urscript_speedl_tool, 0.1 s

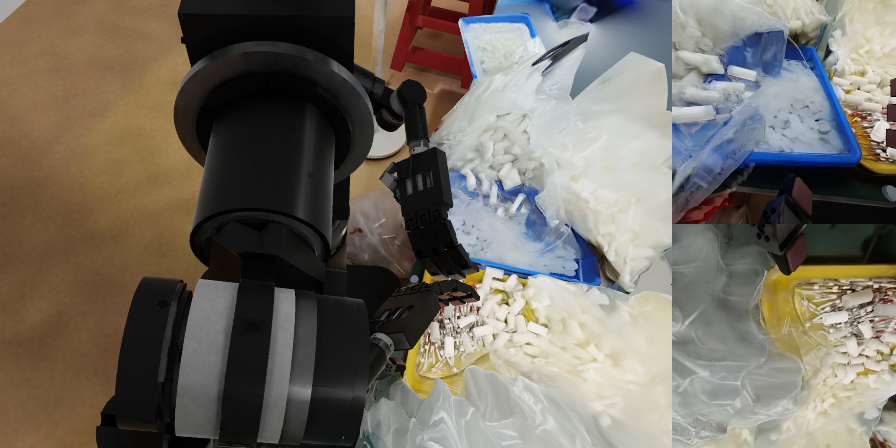R 161 1079 446, -10 92 38, 98 2 21, 117, tips -37 84 167, 67 208 225, 65 238 202, 64 257 170. L 234 1085 765, -30 91 -29, -72 -1 70, 117, tips -34 -91 164, 50 -215 210, 49 -244 186, 48 -262 153. Base. Camera 1154, 0 82 58, 100 0 0

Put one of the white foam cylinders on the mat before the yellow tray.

speedl(in_tool([-0.028, -0.001, 0.056, 0.00, 0.00, 0.00]), a=5) # right
rq_move(0) # right
set_thumb([0.000, 0.000, 0.000]) # right
set_index([0.000, 0.000, 0.000]) # right
set_middle([0.000, 0.000, 0.000]) # right
set_ring([0.000, 0.000, 0.000]) # right
speedl(in_tool([-0.020, 0.000, 0.057, 0.00, 0.00, 0.00]), a=5) # left
rq_move(10) # left
set_thumb([0.000, 0.000, 0.000]) # left
set_index([0.000, 0.000, 0.000]) # left
set_middle([0.000, 0.000, 0.000]) # left
set_ring([0.000, 0.000, 0.000]) # left
set_base([0.000, 0.000, 0.00])
